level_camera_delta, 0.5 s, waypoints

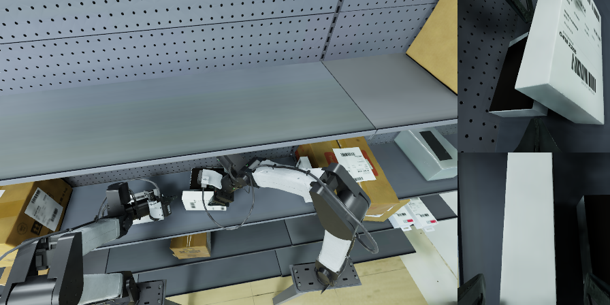R -80 710 368, -64 77 0, 1 1 100, 68. L -219 714 361, 78 36 51, 18 65 -74, 0. Camera 807, -2 78 62, 100 2 0

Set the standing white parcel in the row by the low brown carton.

R497506499500501499501 L500500500
